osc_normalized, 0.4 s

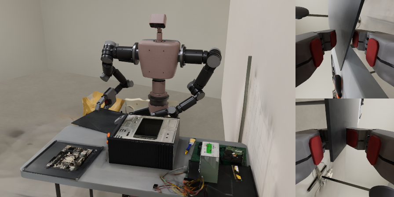R 62 -496 6, 94 -21 -27, 26 -6 96, 8. L 268 -249 2, 20 -93 -30, -6 30 -95, 44. Camera 2072 432 912, -91 -23 -34, -24 97 0

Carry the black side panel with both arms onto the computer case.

[0.000, 0.000, 0.000, 0.000, 0.000, 0.000, 0.87, 0.040, -0.025, 0.038, -0.002, -0.001, 0.000, 0.19]
